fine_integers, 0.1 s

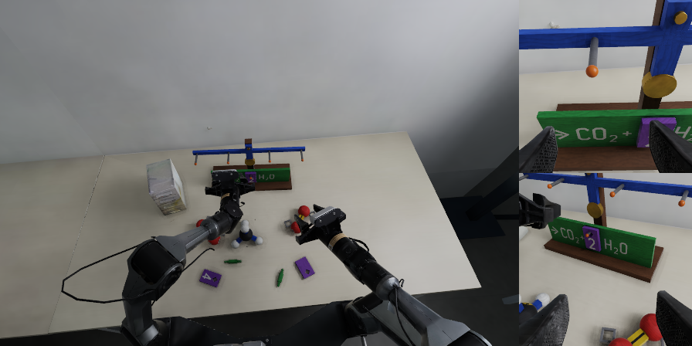R 272 -182 208, 84 39 -38, 41 -91 -4, 65. L 456 50 171, 91 0 -42, -1 -100 -2, 68. Camera -87 -25 983, 56 -3 -83, -9 -100 -3
27176,-18228,20830,-23603,-4710,-15724,6515,45561,5031,17108,-26368,341,-16904,6781

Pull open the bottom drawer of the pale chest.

28334,-15758,20200,-23268,-5194,-14979,6348,44484,8310,16856,-26624,-44,-16353,6828
